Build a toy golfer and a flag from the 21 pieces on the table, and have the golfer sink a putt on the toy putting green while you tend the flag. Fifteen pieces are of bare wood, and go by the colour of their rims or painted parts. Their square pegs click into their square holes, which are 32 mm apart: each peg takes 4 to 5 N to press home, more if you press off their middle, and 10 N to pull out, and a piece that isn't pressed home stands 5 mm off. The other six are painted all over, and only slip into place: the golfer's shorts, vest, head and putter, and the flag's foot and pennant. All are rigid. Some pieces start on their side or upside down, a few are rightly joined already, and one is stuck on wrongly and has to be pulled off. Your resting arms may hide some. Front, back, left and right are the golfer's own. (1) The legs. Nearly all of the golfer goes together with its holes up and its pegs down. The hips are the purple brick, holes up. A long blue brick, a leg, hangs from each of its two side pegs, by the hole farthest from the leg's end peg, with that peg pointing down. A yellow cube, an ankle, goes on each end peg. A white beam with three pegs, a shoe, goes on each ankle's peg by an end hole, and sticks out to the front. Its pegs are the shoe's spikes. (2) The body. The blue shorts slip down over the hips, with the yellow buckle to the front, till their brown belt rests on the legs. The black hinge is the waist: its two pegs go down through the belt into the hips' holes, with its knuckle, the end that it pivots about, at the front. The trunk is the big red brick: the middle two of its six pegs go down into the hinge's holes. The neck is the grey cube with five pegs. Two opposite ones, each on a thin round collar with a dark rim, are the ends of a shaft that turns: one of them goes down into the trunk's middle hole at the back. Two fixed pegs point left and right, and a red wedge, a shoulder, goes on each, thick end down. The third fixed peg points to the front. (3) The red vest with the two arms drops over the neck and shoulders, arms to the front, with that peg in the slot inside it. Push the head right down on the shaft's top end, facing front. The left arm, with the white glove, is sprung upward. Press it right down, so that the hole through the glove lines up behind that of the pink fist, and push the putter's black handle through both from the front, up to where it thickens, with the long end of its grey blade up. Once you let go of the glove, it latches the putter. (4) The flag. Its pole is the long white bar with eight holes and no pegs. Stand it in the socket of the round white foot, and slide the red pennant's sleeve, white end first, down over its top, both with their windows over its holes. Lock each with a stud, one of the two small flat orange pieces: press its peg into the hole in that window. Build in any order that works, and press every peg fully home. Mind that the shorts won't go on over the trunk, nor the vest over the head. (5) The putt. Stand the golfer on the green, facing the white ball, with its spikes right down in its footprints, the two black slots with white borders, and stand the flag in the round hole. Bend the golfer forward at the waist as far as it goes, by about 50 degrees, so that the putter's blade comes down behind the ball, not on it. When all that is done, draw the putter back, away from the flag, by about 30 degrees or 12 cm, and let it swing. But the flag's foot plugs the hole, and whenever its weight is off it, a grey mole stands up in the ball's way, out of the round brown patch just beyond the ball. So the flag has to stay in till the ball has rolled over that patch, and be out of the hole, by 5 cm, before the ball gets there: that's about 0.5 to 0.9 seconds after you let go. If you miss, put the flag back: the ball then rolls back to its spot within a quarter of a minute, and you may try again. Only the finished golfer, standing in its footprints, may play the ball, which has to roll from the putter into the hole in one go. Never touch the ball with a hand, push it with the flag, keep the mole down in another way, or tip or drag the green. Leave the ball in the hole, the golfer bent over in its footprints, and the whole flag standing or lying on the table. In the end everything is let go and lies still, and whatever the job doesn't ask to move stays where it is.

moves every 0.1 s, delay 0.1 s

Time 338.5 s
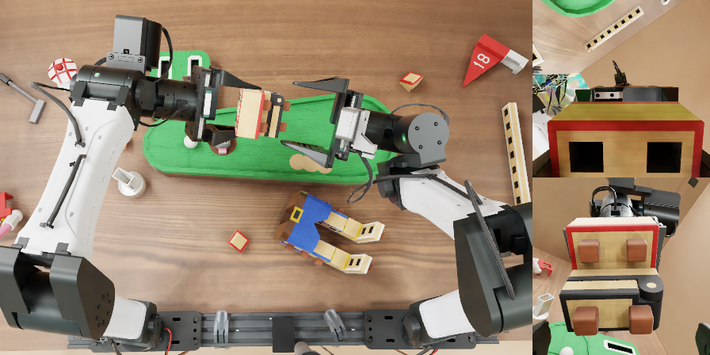C573 R509656325402487514519451585083 L496658326592539505518448584064

R510511485497501491484
R510511486499502491489
R510506489502503491485
R510502491504504491489
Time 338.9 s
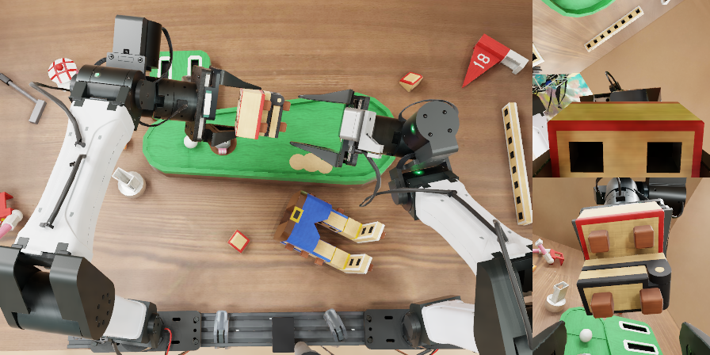C573 R511658322401498517516459590063 L496658326592539505518448584064

R509501492505504491494
R510498493506504491500
R510499494505505490500
R511500493503505489500
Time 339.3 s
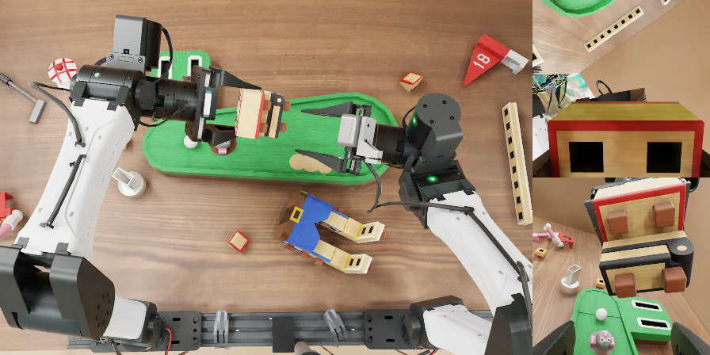C573 R512661320402509520515464592057 L496658326592539505518448583064

R511501492503505488500
R512502492503505487500
R511504491501506486500
R511505490500506484500
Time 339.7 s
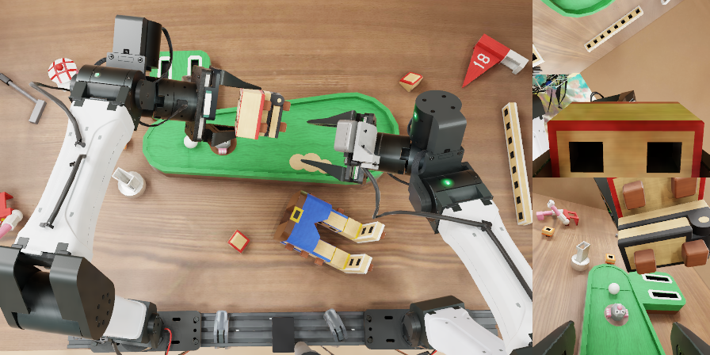C573 R515664316406525523516470594057 L496658326592539505518448583064

R512507489498506482500
R513508489497506481500
R514510489497507480500
R515513489496507480500
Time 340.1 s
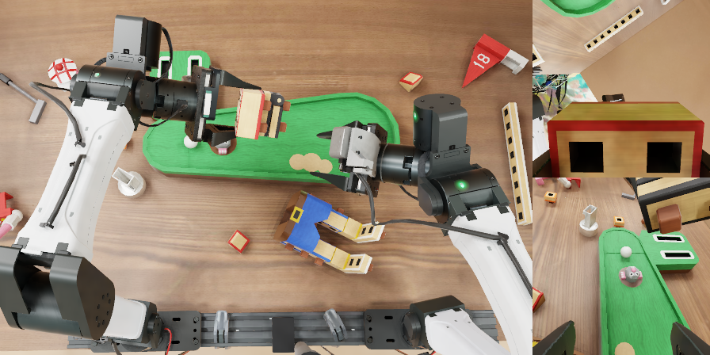C573 R520669312417549526518479596057 L496658326592539505518448583064

R513513491496507483500
R511513493497506486500
R510512493496505489500
R510512491495505490500
